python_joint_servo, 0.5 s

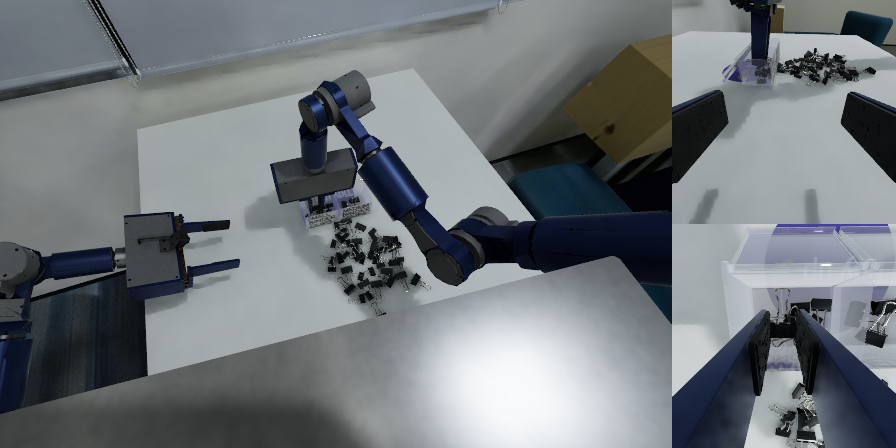R joints -55 111 72 -72 -10 102 22, 537 -70 50, 17 1 -98, 3 -100 0, 17. L joints -94 -86 98 -103 -70 81 69, 464 124 85, 11 -93 -35, -99 -12 0, 86. Torso joints 495. Base. Head -14 58. Camera 117 -14 655, 51 -13 -85, -25 -97 0
right.servo_j([-0.965, 1.937, 1.263, -1.251, -0.180, 1.773, 0.376])
right.gripper.move(0.017)
left.servo_j([-1.637, -1.501, 1.713, -1.803, -1.222, 1.418, 1.202])
left.gripper.move(0.086)
torso.move(0.495)
base.move(0.000, 0.000, 0.000)
head.move(-0.245, 1.012)

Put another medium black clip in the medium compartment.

right.servo_j([-0.977, 1.932, 1.254, -1.257, -0.182, 1.764, 0.378])
right.gripper.move(0.032)
head.move(-0.244, 1.010)
